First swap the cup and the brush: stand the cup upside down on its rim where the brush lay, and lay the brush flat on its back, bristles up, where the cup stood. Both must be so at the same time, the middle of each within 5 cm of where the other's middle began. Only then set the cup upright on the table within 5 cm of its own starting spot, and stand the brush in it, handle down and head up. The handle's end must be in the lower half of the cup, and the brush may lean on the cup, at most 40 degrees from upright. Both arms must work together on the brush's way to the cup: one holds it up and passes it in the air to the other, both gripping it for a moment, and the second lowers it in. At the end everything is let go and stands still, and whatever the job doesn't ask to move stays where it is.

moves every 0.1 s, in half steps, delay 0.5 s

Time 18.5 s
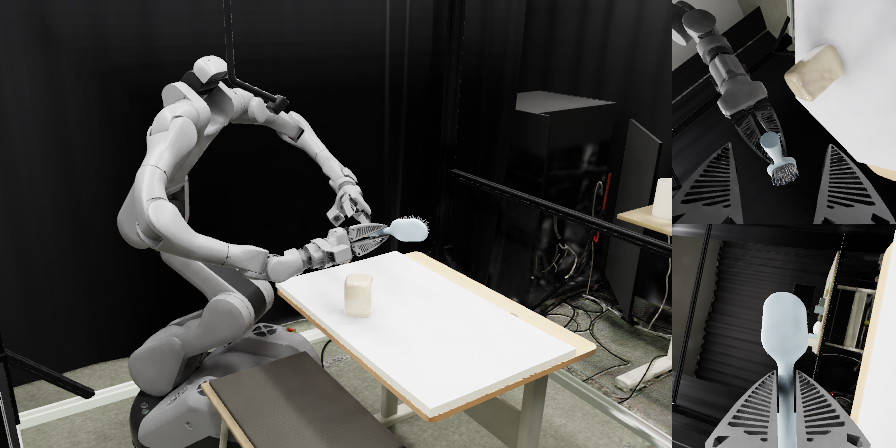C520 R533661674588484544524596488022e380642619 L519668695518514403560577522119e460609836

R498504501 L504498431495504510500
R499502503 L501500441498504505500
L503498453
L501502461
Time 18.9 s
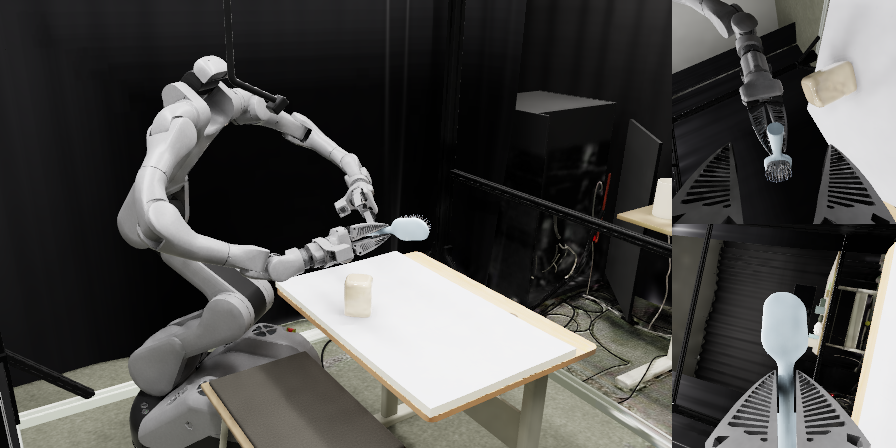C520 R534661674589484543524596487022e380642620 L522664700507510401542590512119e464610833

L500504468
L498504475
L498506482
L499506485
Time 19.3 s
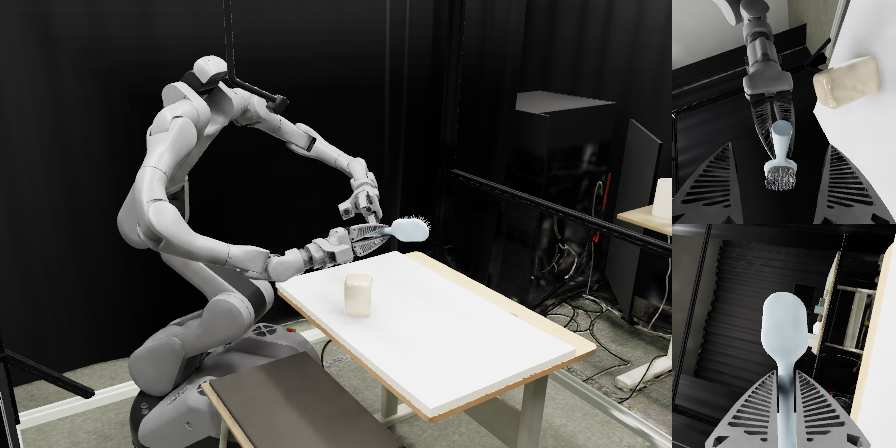C520 R534661675588484544524596487022e380643620 L524663687504507400537593508119e468618826

L500506487
L501506489
L502504493
L502504493
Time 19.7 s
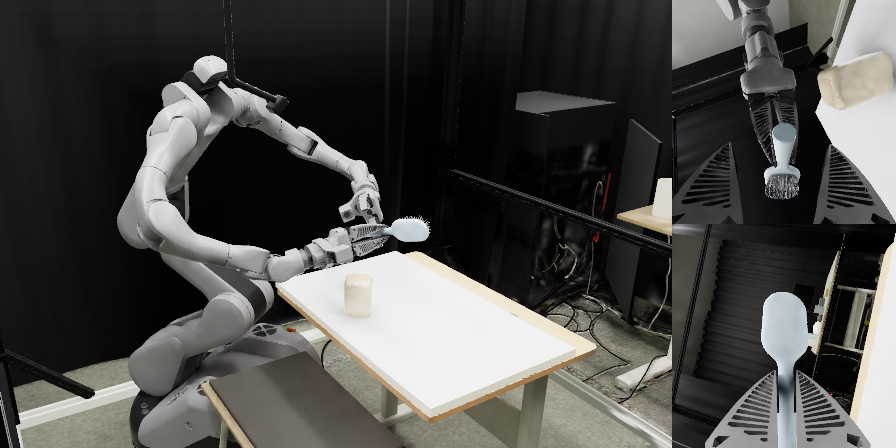C520 R534661675588484544524596487022e380643620 L524663682504507400537593508119e469620823

L501504491
L501506491
L501504496
L502504499
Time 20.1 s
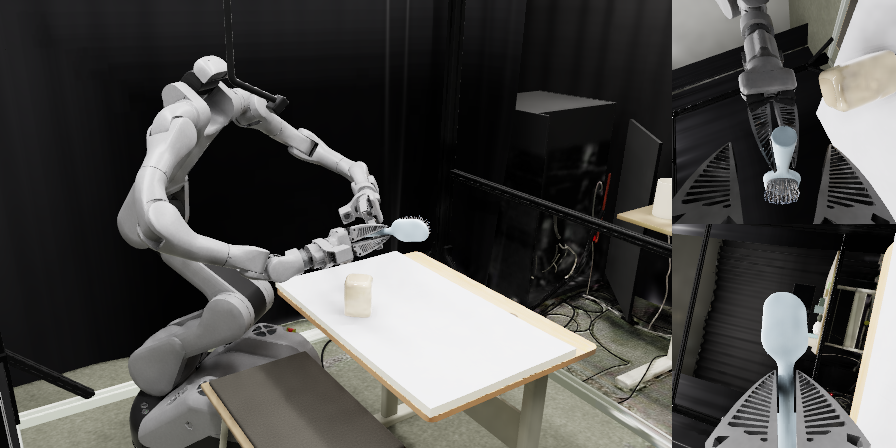C520 R534661675588484544524596487022e380643620 L524664680504507400537593508119e470621822

L503504501
hold
hold
hold
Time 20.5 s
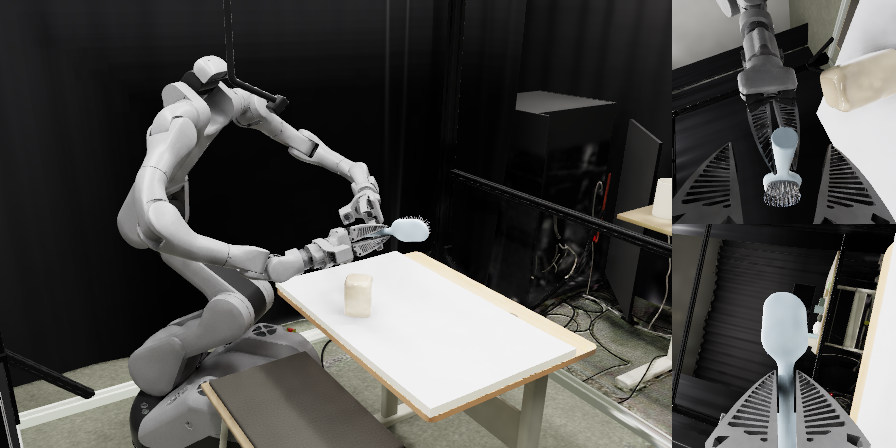C520 R534661675588484544524596487022e380643620 L524664679504507400537593508119e470622821

hold
L501502502500500500460
L501502504500500500460
L499502504500500500460
L500504506500500500460
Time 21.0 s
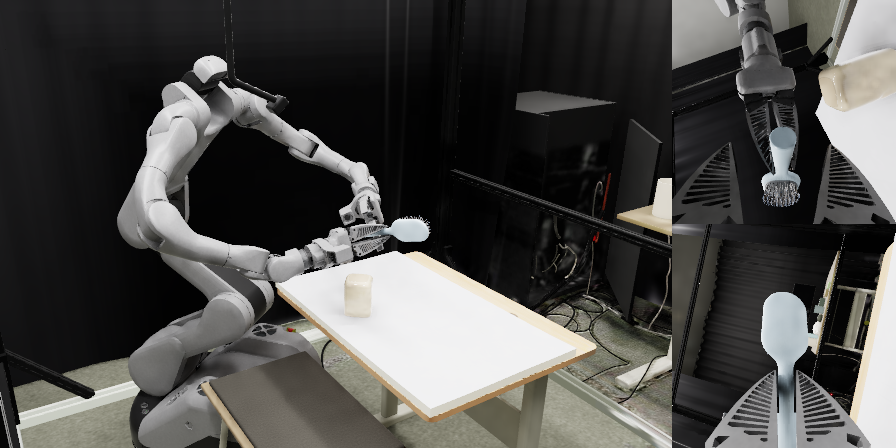C520 R534661675588484544524596487022e380643620 L524664679504508400537593508119e470622821

L499504504500500500460
L501504502500500500460
L498500501500500500472
L498500501500500500473
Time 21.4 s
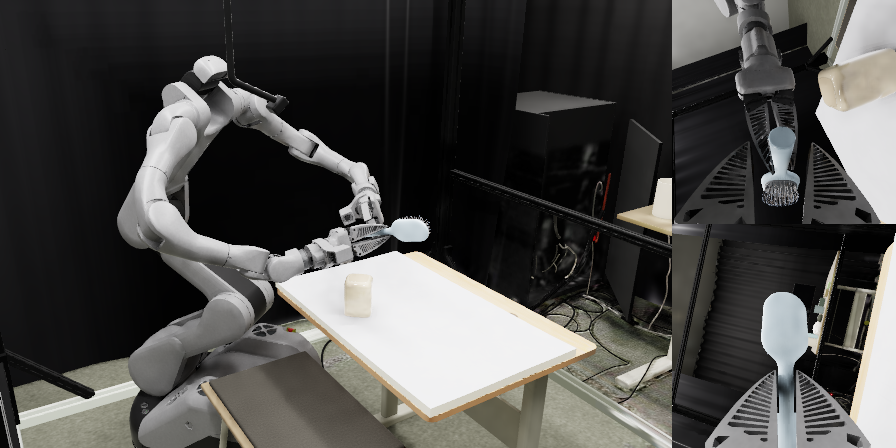C520 R534661675588484544524596487022e380643620 L524664679504507400537592508071e470622821

L500500500500500500473
L500500500500500500473
hold
hold
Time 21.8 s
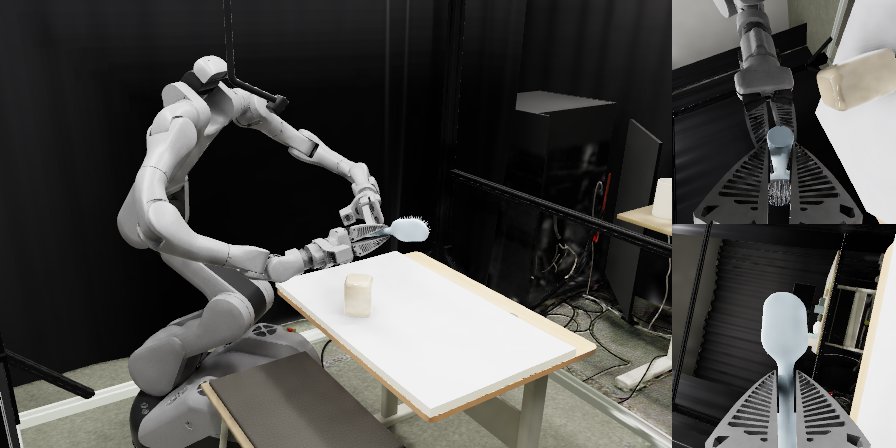C520 R534661675588484544524596487022e380643620 L524665680504507400537592508028e470622821

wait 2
R500500500500500500540
R500500500500500500540
R500500500500500500540
R500500500500500500540
R500500500500500500540
R500500500500500500540
R500500500500500500526
R500500500500500500513
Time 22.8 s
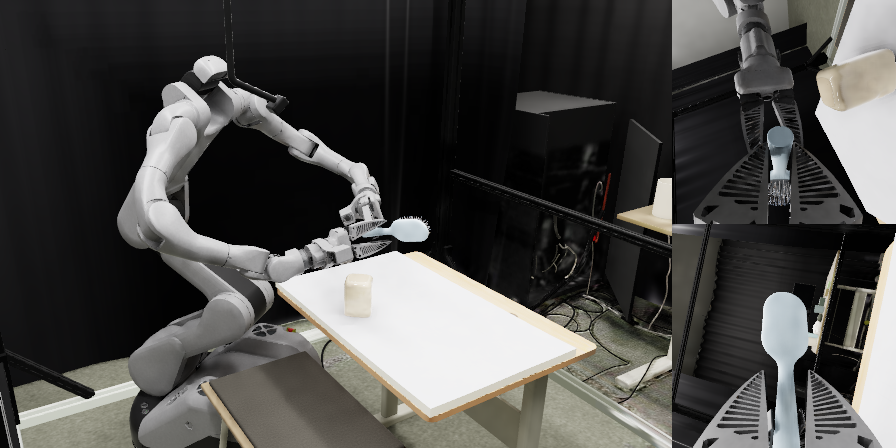C520 R534662675588484544524596487057e380643620 L524665680504507400537592508028e470622821

hold
hold
hold
hold
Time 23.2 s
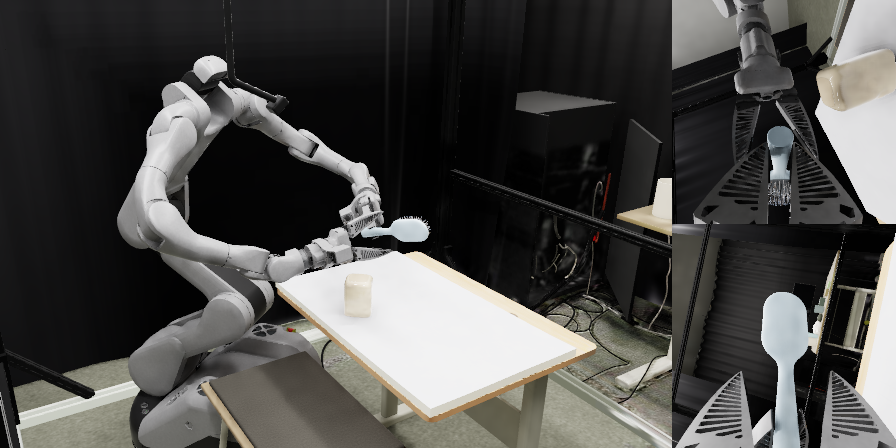C520 R534662675588484544524596487112e380643620 L524665680504507400537592508028e470622821

R480504490
R461508480
R444512473498502501500 L499500515
R435514470496502501500 L500498530
R440514474494502502500 L497498533
R446522478481506500500 L505510532511500494490
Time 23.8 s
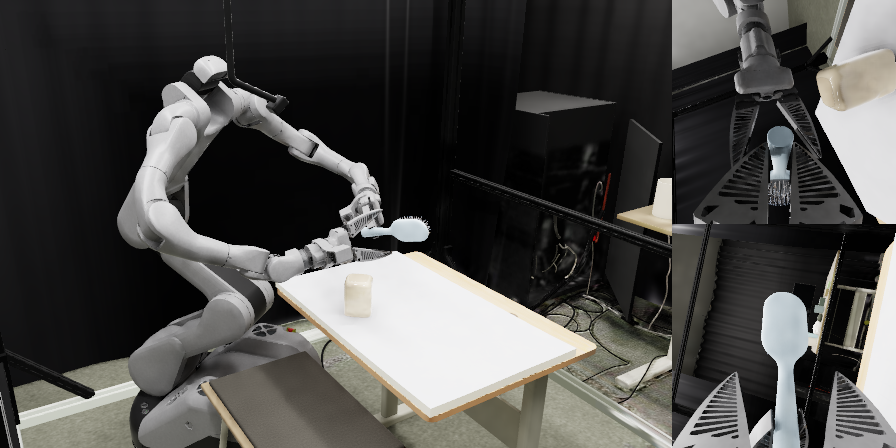C520 R533662675588484544524596487119e379642619 L524665680504507400537592508028e470622822

R445528483468512500500 L516522533519500489490
R452532489462514500500e446476497 L526530527526502485490
R461530497462514500500e454484503 L531532521530502481490
R462536500465514504500 L532530514529502479490
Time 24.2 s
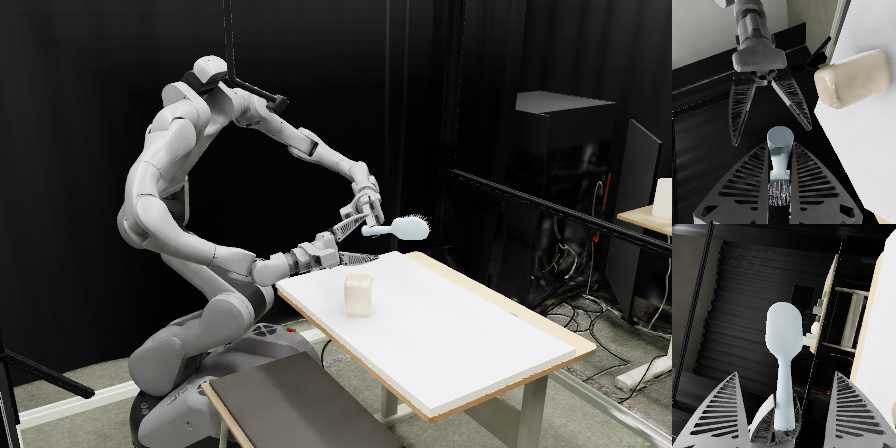C520 R522664669589486544523596484119e370637616 L525665684505508400538592509028e469620824

R465530502465514502500 L532534512529502479490
R468526498464514500500 L534532512529502479490
R468528498464516500500 L534532512531500479490
R468528500466516501500 L532530512531500481490
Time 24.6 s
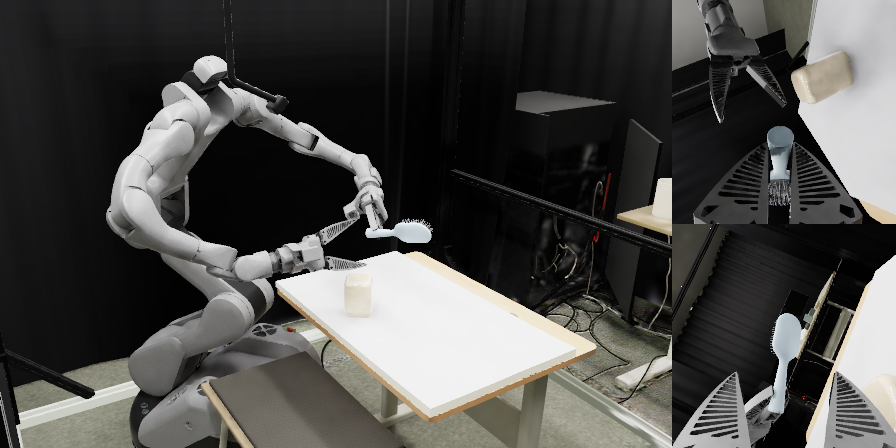C520 R514669666592495538522588458119e362631614 L530671690506524403547585524028e470615826

R466526501466514501500 L530532513531502481490
R468526500464514500500 L534532512529502479490
R468528500464514500500e469520528 L533530510529502479490
R468530500466514501500e467522533 L533530510531502481490
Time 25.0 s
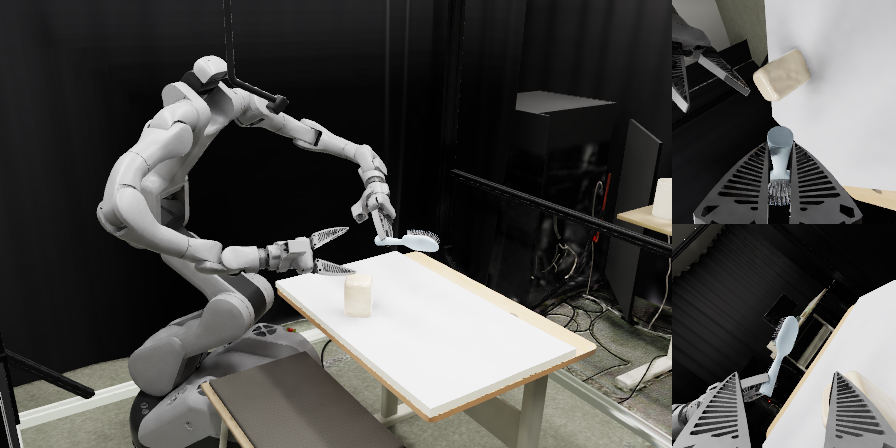C520 R508674666596504529517575436119e357630615 L536678692510541409557572539028e473612825

R463540502466514505500 L532528508531502479490
R465538502465514504500 L532528508529502479490
R468530500465514502500 L530530509530502481490
R468534500465516502500 L532532508530502481490
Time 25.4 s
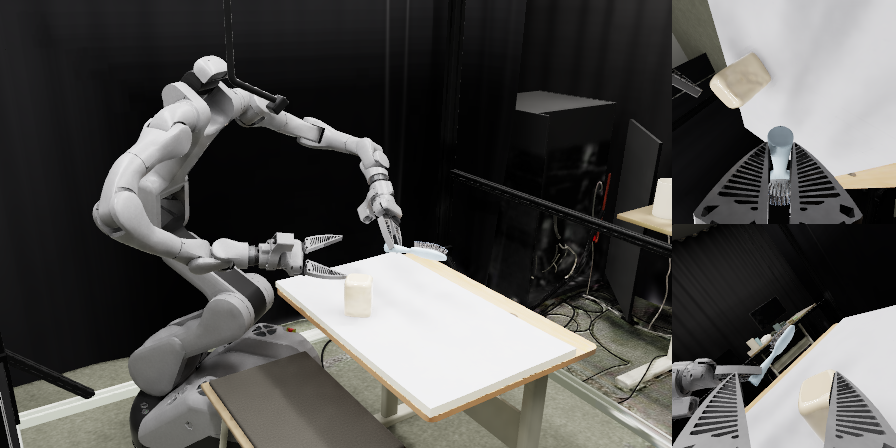C520 R503678665598509517510555417119e353631617 L543686696517558421566553553028e476609823

R468534500465514502500 L534530505529502479490
R477550502467512503500 L532542506527502480490
R487562500469512502500 L528554507526502483490
R494550500480508503500e487538560 L518544504518500490490
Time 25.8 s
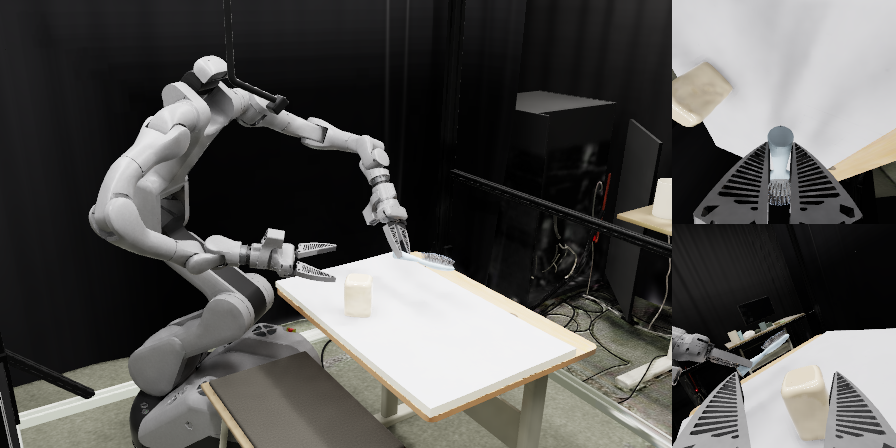C520 R496684664599512503499528404119e348636624 L551694700528573437572527564028e480610817

R504542501492504501500e492530551 L509534501509500495490
R508546504 L504536501
R512540504 L502534499
R514524504 L500530500
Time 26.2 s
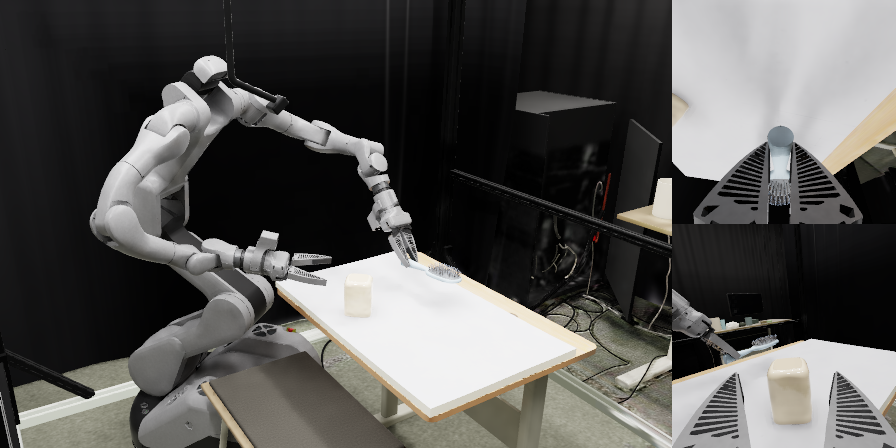C520 R492691663599512492491506401119e346641631 L557702702537579450575507566028e484611811

R510520503 L500524500
R510516503e501512521 L499522498
R508514504e501510521 L499518498
R503512503 L498514501
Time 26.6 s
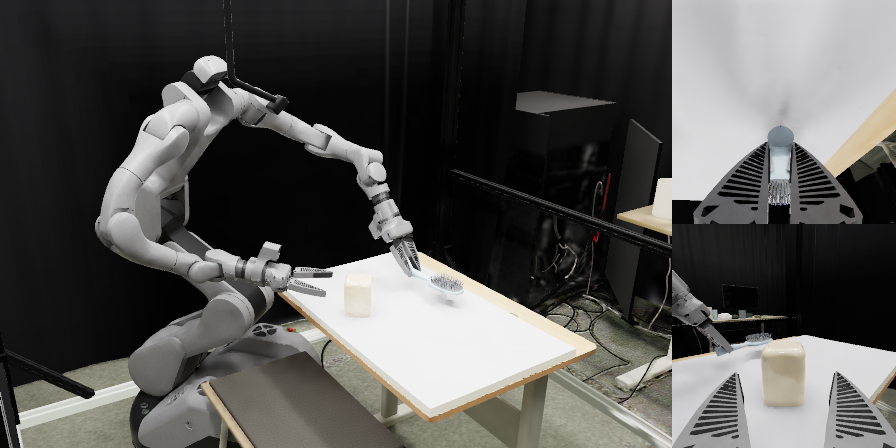C520 R493701663599512488488499401119e346647640 L559710703540580455575499566028e485614807

R503510503 L498512501
R503506503 L500510500
R503504503 L500510500
R503506503 L499510498
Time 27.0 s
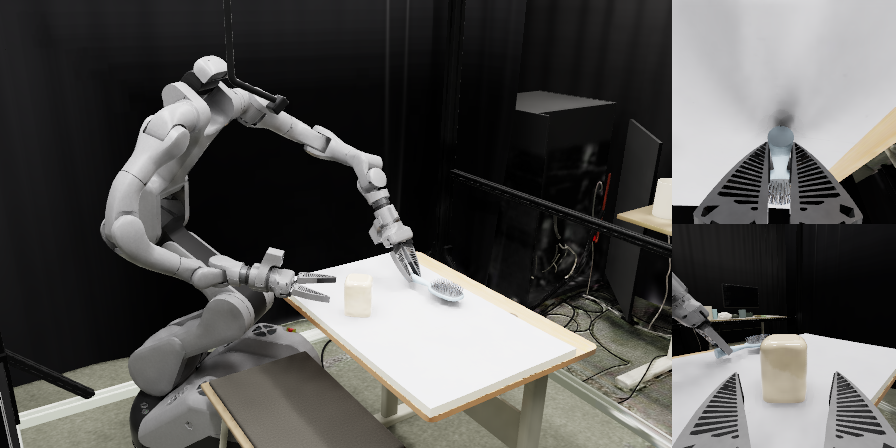C520 R496704663599511488488499401119e347650643 L560714703540580455575499566028e485615806

R504508505 L497512499
R502504506 L498508501
R502500506 L500504500
R499500504
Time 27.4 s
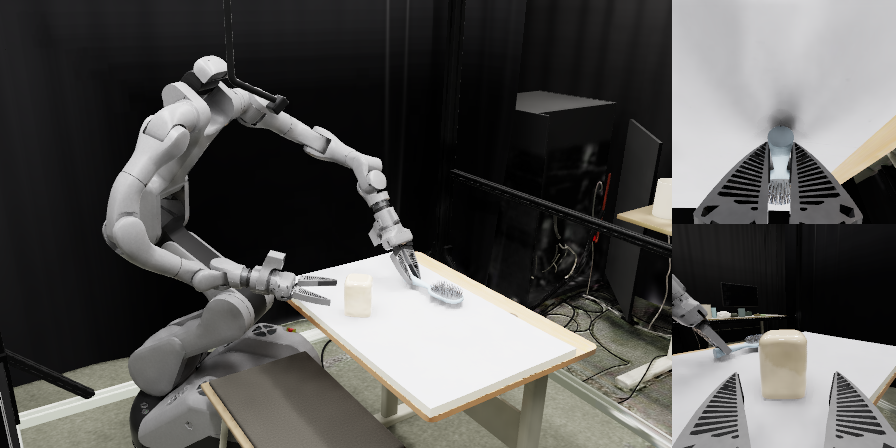C520 R496706662599511487487499401119e348651644 L560715703540580455575500566028e485616806

R499500504
R499500504
R500500506
R499500504
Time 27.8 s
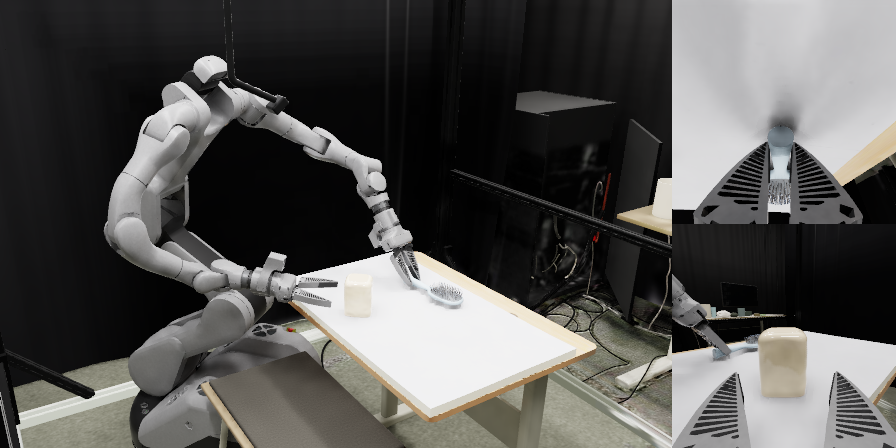C520 R497707662599511487487499401119e348651645 L559717702540580455575500566028e485616806

hold
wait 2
L500500500500500500521
L500500500500500500521
L500500500500500500520
